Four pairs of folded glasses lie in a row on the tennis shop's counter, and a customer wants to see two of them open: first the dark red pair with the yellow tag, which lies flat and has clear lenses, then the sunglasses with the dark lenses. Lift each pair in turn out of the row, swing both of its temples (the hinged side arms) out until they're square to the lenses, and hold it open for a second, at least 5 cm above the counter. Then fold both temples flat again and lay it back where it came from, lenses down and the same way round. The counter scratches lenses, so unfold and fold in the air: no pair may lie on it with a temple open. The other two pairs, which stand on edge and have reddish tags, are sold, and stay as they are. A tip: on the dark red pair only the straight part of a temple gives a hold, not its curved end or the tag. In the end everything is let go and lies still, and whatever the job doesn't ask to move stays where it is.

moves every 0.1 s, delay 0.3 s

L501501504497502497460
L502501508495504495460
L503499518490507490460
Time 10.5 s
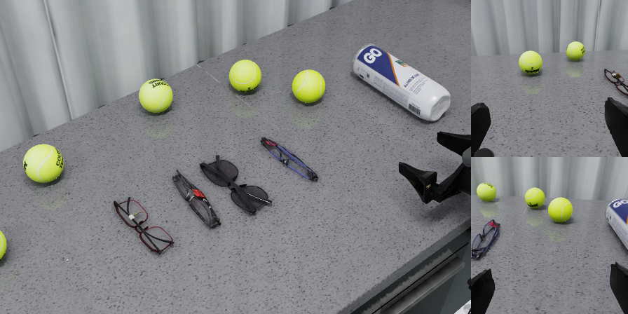C542 R577661438438515577577492563100 L459657345437508578578504563100

L504491526488509487460
L503481535488509486464
L501478542488509486481
L501481533493506490495
L503484535494504490500
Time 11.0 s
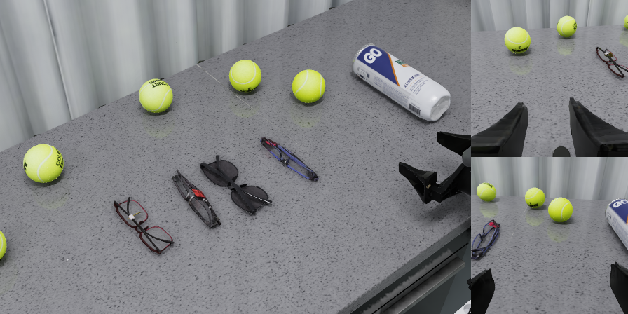C542 R577661438438515577577492563100 L460661350445527579582503557029

L504488538492505489500
L505488530494501493500
L505487529495500495500
L507493532494498495500
L509497538492497495500
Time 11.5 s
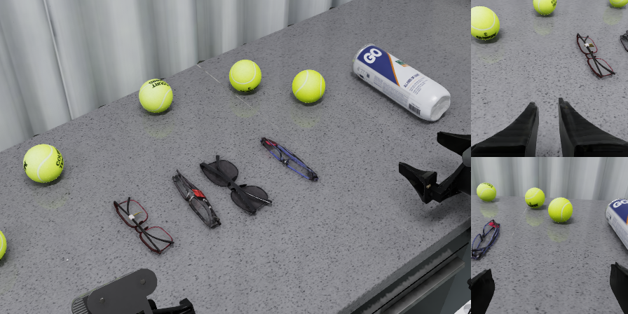C542 R577661438438515577577492563100 L461659363459548577587495549017

L510500540491496495500
L505498527493496497500
L504499523494494500500
L503500521493492502500
L502500521494491502500
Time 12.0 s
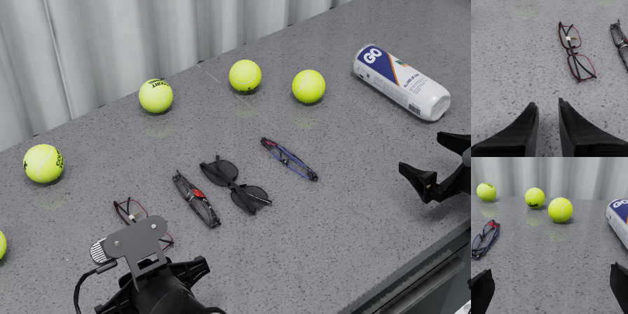C542 R577661438438515577577492563100 L466661376465561571587493549017

L499497518495491504500
L497494514496492504500
L493490509498492505500
L491488506499492506500
L490487505499492506500
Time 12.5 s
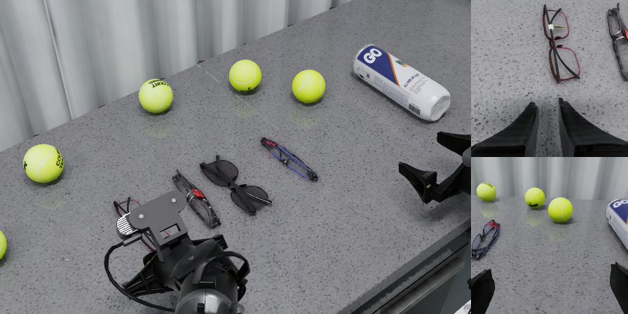C542 R577661438438515577577492563100 L472668387465570562584495554017

L489485505500492507500
L489484504500492507500
L489484504500492507500
L488483504500492508500
L487482502501492508500
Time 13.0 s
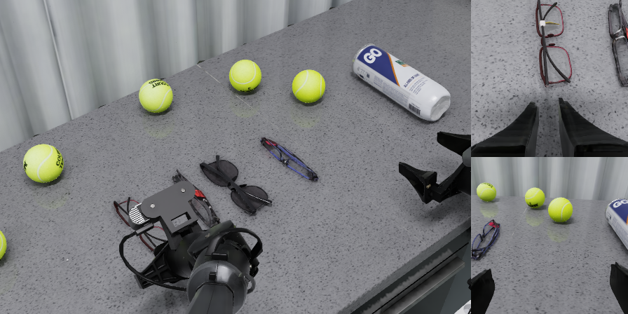C542 R577661438438515577577492563100 L474670392463573557582497557017

L486481499501493508500
L485479496502494507500
L485479496502495507500
L485479495502495507500
L485479495502495507500
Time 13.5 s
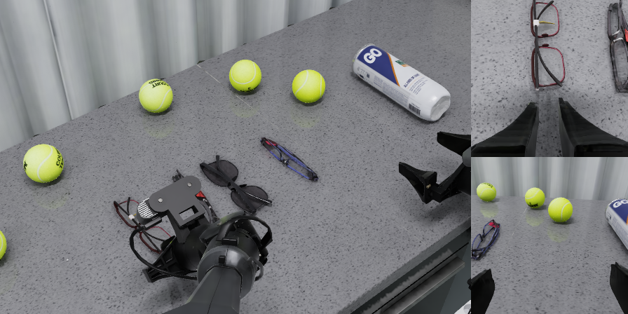C542 R577661438438515577577492563100 L475671395461574555580498560017

L486481495502495507500
L489486495501496505500
L492491495500497503500
L495496496
L497499498
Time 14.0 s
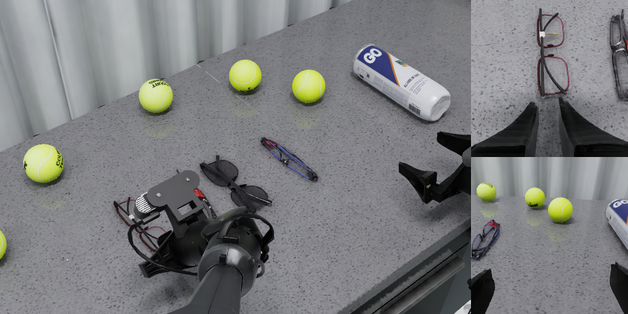C542 R577661438438515577577492563100 L473668395456571555579500562017

hold
hold
hold
L497506505501500500500
L495510510
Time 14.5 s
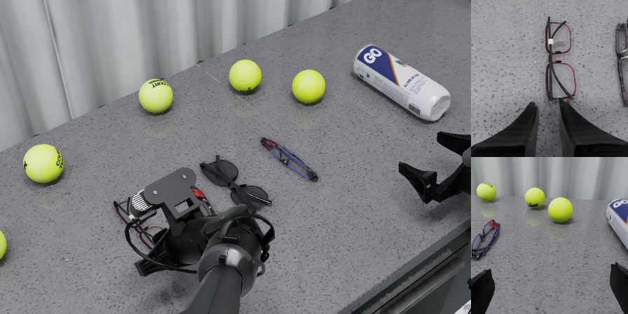C542 R577661438438515577577492563100 L472666394454570555577501564017

L494513513502500500500
L496513510
L496512508501501500500
L497512507501501499500
L495513506
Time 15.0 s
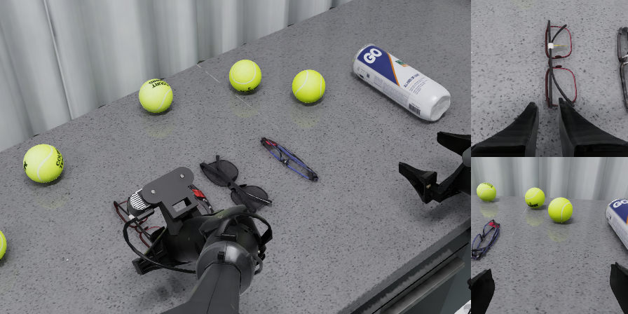C542 R577661438438515577577492563100 L471667396453569556577501564017

L496513505
L496513505500500500500
L496513505
L496511503
L497510500
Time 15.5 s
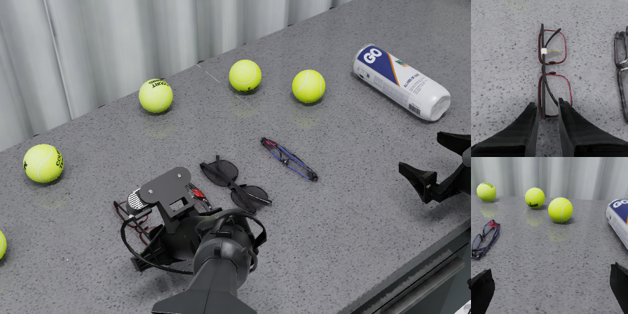C542 R577661438438515577577492563100 L470670400455567558578498563017

L498508498
L498507498
L498507497
L498507497
L498506498
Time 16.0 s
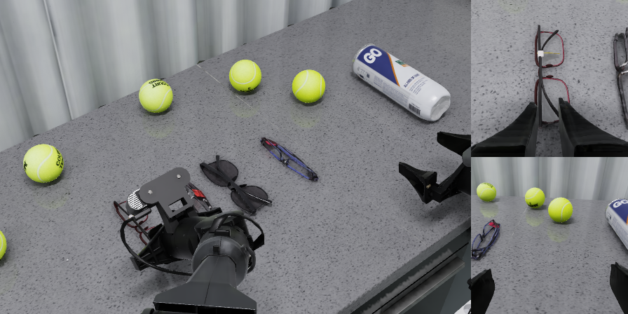C542 R577661438438515577577492563100 L469671401455567559578498562017

L498503499
L499502499
hold
hold
hold
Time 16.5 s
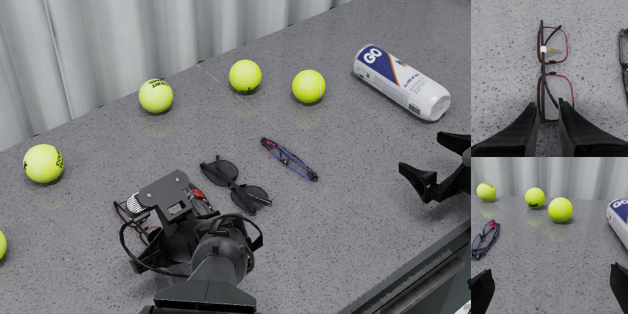C542 R577661438438515577577492563100 L469673401455568558578498563017

hold
L500504500
L500507500498500500500
L499510500
L499507500
L499506500498499500500
L499507500497499500500
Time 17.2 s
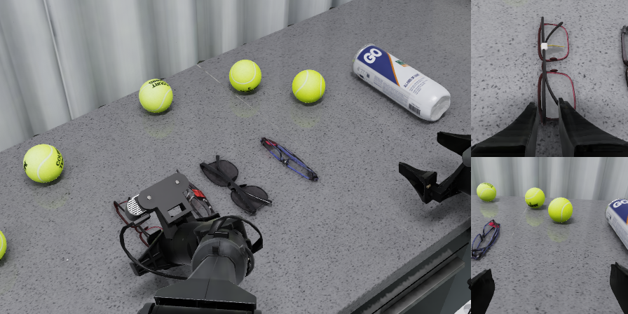C542 R577661438438515577577492563100 L469674401455568558578499563017

L499508500497499500500
L499506500
L499503500
L498503499
L499503499
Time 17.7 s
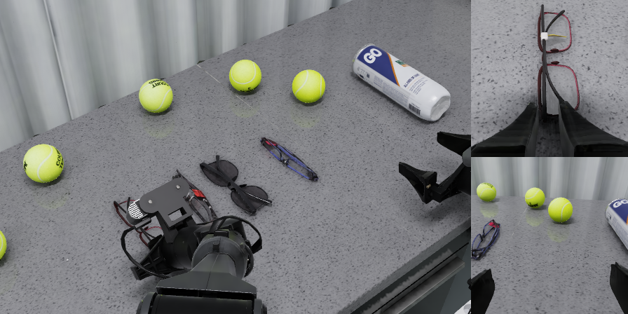C542 R577661438438515577577492563100 L469677401455570556578501562017

L499503499
L499503499
L499503499
L499502499
L499502499
L499502499
L499502499
L499502498
L499502498
L499502498
L499503498498500500500
L499504498
L500504499
L499504499
L499503499
L500504499
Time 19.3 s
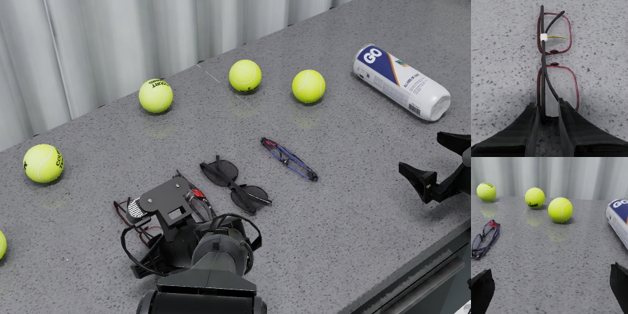C542 R577661438438515577577492563100 L468677401455570555578501563017

L500504499
L500504498
L500503498
L500503499
L500503499
L500503499
L500503498
L500503499
L500503499
L500503498499500500483
L500503498499500500483
L501503499499500500493
L502503499499501500493
L502503499499500500493
R494497498499497498500 L502496499501503499493
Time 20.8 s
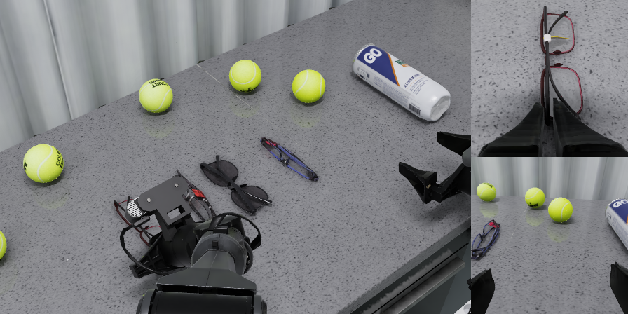C542 R577661438438515577577492563100 L468677401454570555577502563008

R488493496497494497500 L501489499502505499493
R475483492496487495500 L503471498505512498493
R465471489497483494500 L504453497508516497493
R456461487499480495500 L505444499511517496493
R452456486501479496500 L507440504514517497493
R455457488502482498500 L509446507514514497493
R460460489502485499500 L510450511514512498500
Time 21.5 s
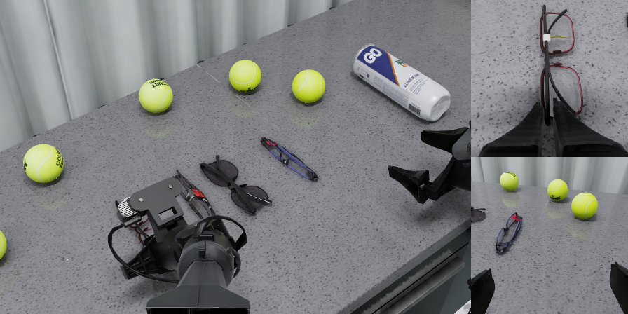C542 R569659435429525566566491575100 L467674398461572557583501556008

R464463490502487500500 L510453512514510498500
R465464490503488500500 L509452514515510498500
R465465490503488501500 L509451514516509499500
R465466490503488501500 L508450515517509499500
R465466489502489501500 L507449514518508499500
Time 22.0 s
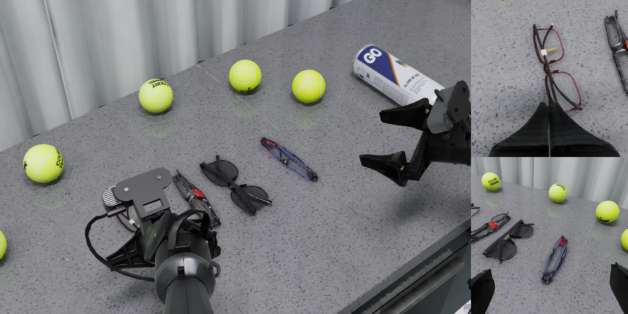C542 R551645430416530546545488589100 L467666394471573562589497545000

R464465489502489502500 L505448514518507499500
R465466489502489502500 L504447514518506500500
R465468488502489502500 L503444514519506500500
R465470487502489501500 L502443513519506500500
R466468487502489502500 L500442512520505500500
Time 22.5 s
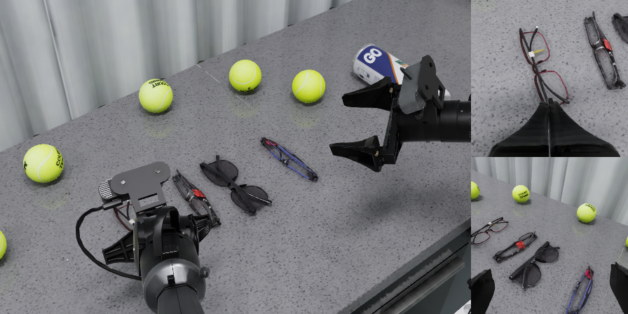C542 R538636426411531534531486594100 L469662393480573565593493536000

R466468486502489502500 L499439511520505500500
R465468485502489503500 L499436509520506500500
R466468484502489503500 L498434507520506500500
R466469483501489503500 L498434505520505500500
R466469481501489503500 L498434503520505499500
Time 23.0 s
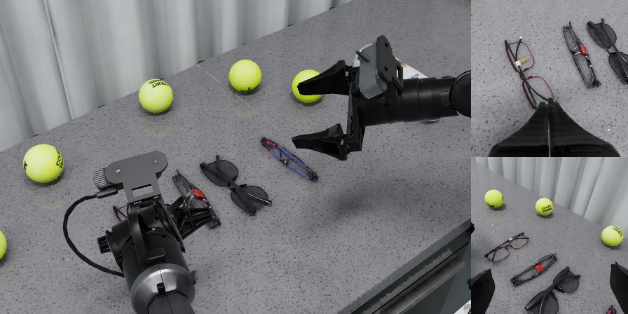C542 R520628421408533520515482597100 L471653392492571570596487524000

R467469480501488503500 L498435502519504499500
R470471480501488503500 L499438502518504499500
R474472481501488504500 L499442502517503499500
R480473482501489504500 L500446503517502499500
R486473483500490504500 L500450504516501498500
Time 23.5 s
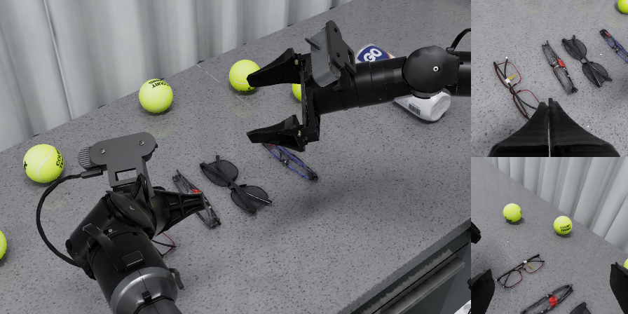C542 R503622417406533509502480598100 L472641390504564577598482510000

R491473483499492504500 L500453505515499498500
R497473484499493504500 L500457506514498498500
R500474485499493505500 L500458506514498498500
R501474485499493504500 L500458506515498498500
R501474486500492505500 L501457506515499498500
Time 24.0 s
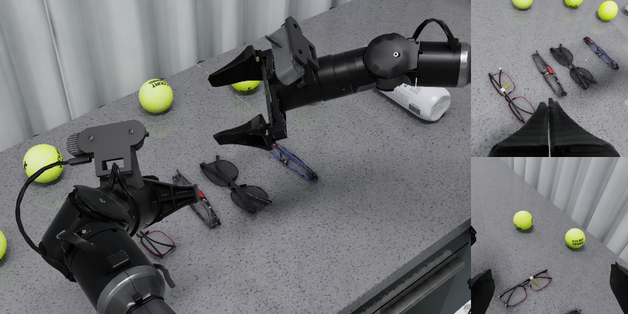C542 R491621415406534501493478597100 L472634388511561579598480502000

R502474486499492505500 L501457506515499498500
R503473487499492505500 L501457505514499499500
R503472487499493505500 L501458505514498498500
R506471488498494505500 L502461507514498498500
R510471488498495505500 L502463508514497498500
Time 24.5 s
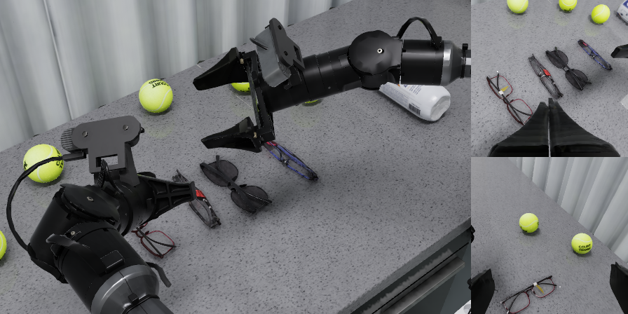C542 R487621413406535496487477597100 L472631387514559580598479499000

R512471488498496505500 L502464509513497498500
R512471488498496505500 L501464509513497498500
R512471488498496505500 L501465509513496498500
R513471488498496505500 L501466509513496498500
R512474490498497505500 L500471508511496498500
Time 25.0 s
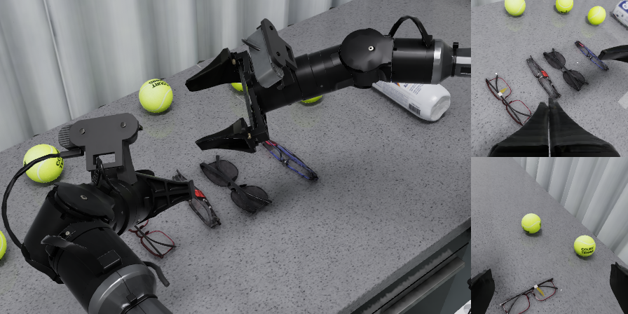C542 R485622413407535494485477596100 L472629387515558580598479497000

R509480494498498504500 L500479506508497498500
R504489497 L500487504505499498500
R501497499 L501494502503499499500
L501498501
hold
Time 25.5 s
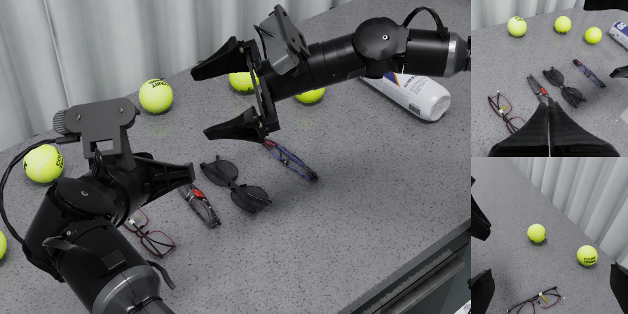C542 R488615410405531490483477596100 L472622388512550585598479498000

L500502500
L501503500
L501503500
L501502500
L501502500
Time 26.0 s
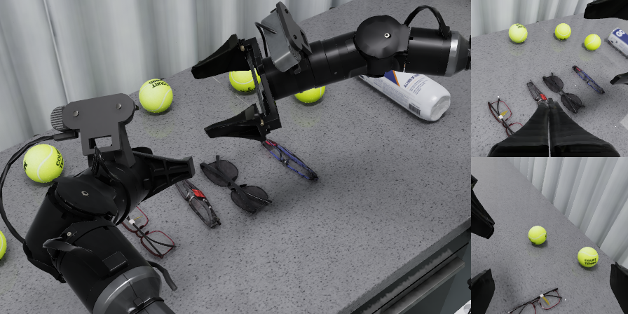C542 R488614410405531490483478596100 L472620389512548587598479499000

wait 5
L499506502496498499516
L497512505493496499516
L492523510488491499511
L486531515484487500500
L481537518483484500500
L479539519483483501500
L482525513489487503500
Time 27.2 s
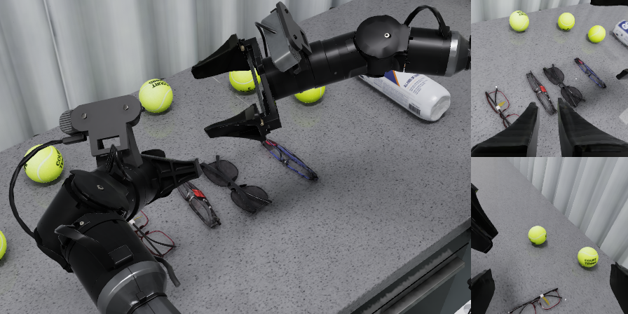C542 R488614410405531490483478596100 L473625390510556582597477504016

L481523514490488504500
L480525516489487505500
L481519514491489505500
L480523514490488505500
L479525516489488506500
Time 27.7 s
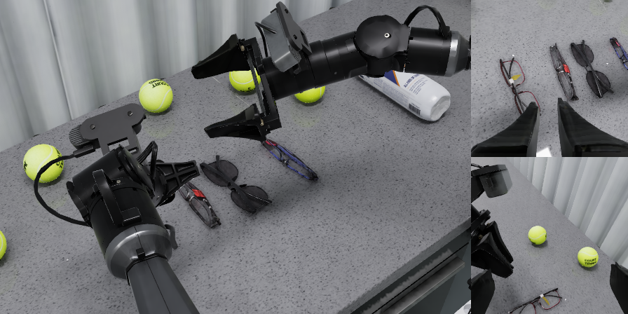C542 R488614410405531490483478596100 L470640396499573568594477526016

L482519513491490506500
L481521513490489507500
L481521512489489507500
L482517510491491508500
L482514508491492508500
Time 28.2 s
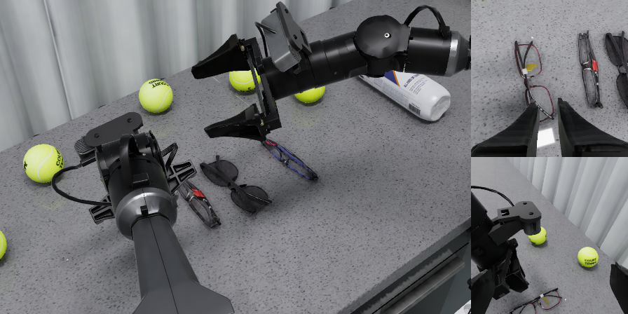C542 R488614410405531490483478596100 L467652401491583555588481543016

L482510506493493509500
L482507506494493509500
L482504504494494509500
L482501502495495509500
L483496500497498509500
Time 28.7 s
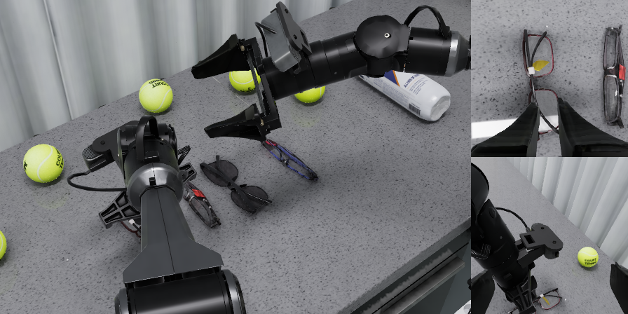C542 R488614410405531490483478596100 L465664406485591539581489557016

L483495499498498510500
L483494500497498510500
L483495500497497510500
L482496500496497510500
L482494498497498510500
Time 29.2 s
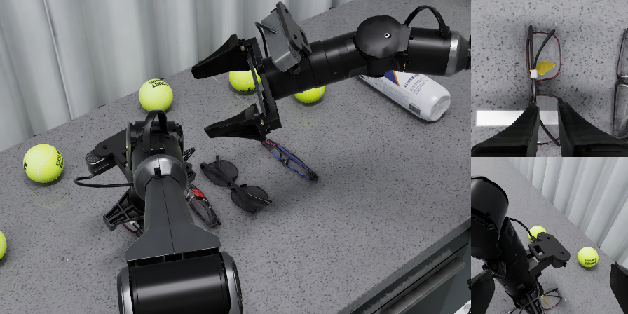C542 R488614410405531490483478596100 L464668408482593532577493563016

L482491497498500510500
L483488496499501510500
L483486496500501510500
L483486496500501510500
L483486496500501510500
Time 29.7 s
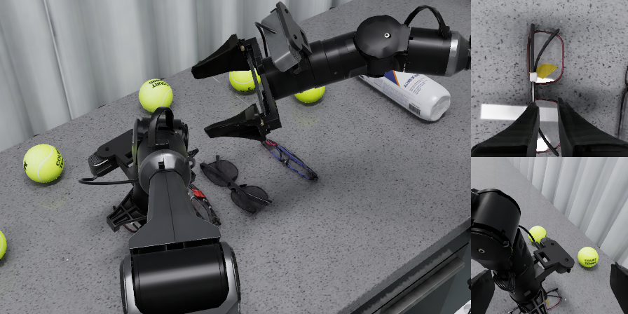C542 R488614410405531490483478596100 L464671409480594528574496567016

L485487497500501508500
L489489497501501507500
L492491498501501505500
L495495499
L498499499
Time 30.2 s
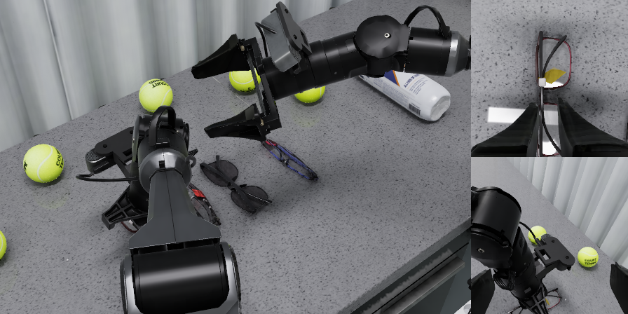C542 R488614410405531490483478596100 L462670408476593527575500566016

hold
hold
hold
L492504509
L487506517501500500500
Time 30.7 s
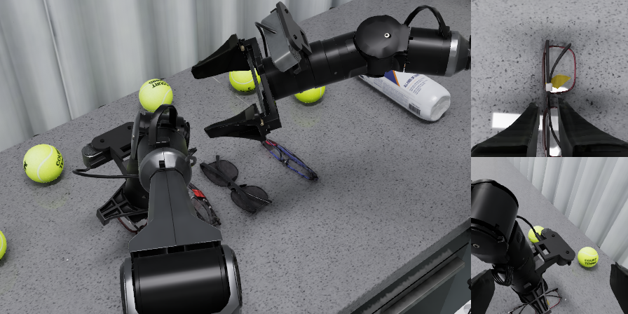C542 R488614410405531490483478596100 L460668408473592528575502566016

L483507521
L483508520502500500500
L486508518
L489508516
L491507514
L492506512
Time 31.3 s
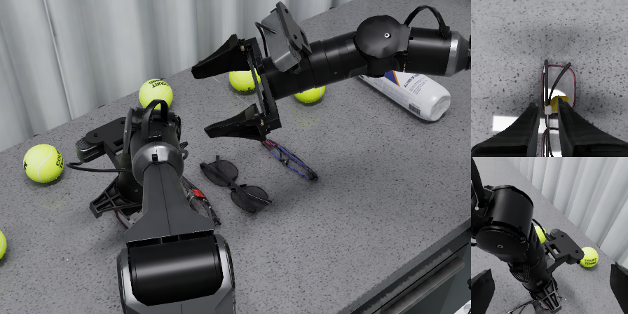C542 R488614410405531490483478596100 L456669413472592529575503566016

L492505511502500499500
L492504511
L492504511503500499500
L493503509
L495501507
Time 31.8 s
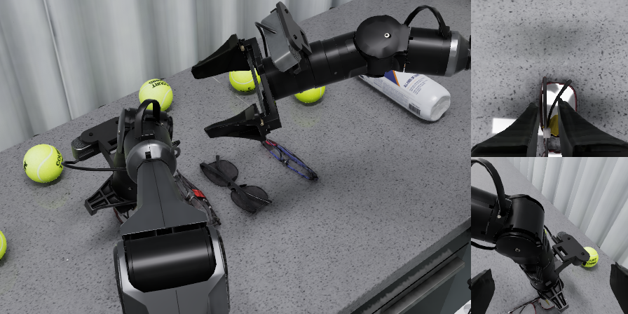C542 R488614410405531490483478596100 L453672417472592529576503565016

L497500506
L498499506
L498499505
L498499505
L498499504
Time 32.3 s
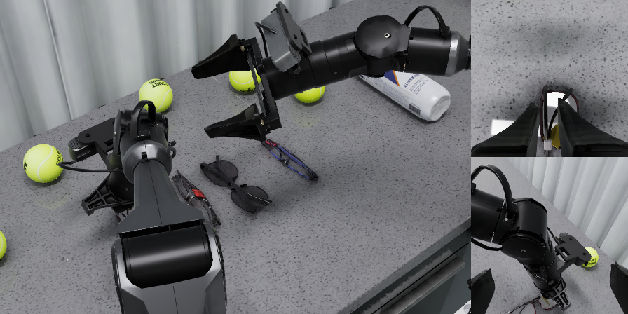C542 R488614410405531490483478596100 L452673418472591530576502565016

L498499503
L499500501
hold
hold
hold
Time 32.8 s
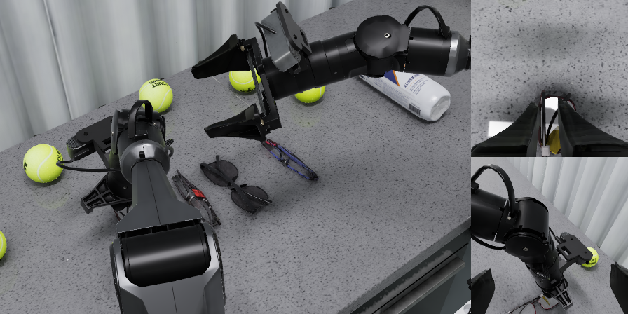C542 R488614410405531490483478596100 L451673420473591531576500566016

hold
L499503499
L499506498498500500500
L499509498
L500511498497500500500
L500512498497500499500
L500512498497500499500
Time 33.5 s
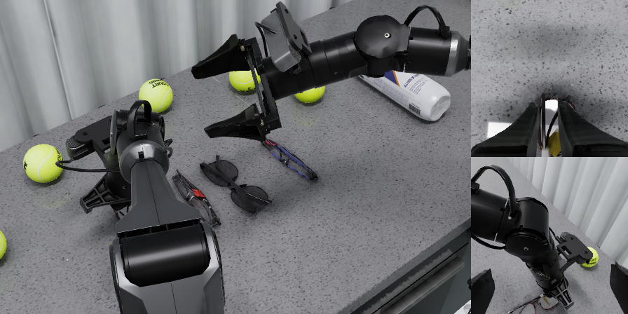C542 R488614410405531490483478596100 L451674420473591531576500566016

L500511498
L500507498
L500504498
L500503498
L500503498
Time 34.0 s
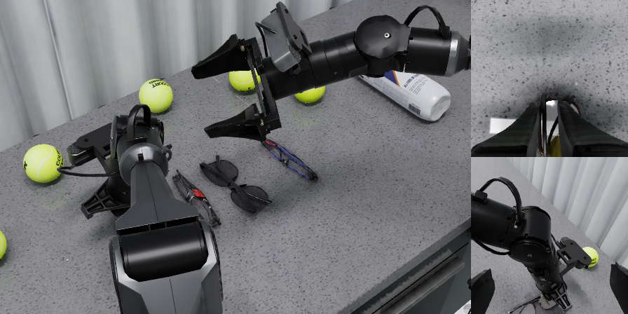C542 R488614410405531490483478596100 L451677420473592529576501565016

L500503498
L500502498
L500502498
L500502499
L500502499
L500501499
L500502499
L500502499
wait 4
L500501499499500500484
L500501499499500500484
L501501499499500500494
L500501499499500500495
L500501499499500500495
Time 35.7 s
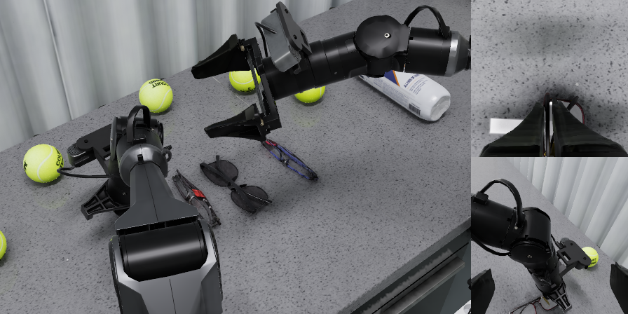C542 R488614410405531490483478596100 L451678420474592529576501565007

L501498499
L501495499500500501495
L500490499501500501495
L500486499503500501495
L499487499
L500488499
L500488500
L500488501
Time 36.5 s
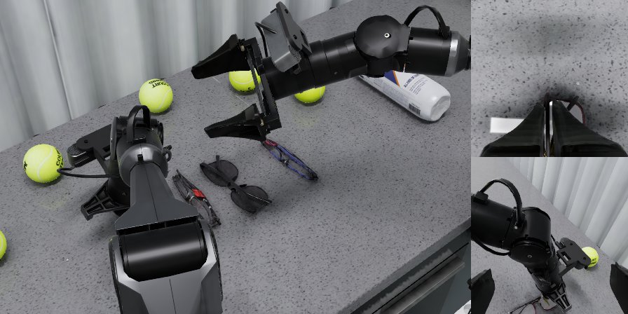C542 R488614410405531490483478596100 L451678419474592528576502565006

L500488502
L499487502
L499488502
L499490502
L499494502
